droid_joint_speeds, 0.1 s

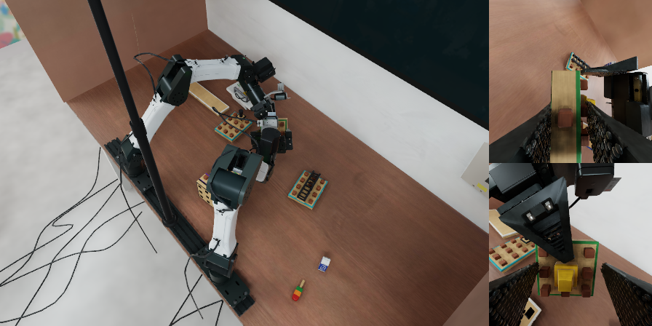R joints 25 106 47 40 -11 -15, 440 -8 145, 77 56 -31, 63 -75 21, 90. L joints -11 133 115 -56 51 24, 466 23 148, 1 -80 -60, -69 -44 57, 43. Camera -168 -549 1070, 38 44 -81, 76 -65 0

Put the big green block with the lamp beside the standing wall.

[0.00, 0.00, 0.00, 0.00, 0.00, 0.00, 0.00, 0.00, 0.00, -0.01, 0.01, 0.00, 0.00, 1.00]
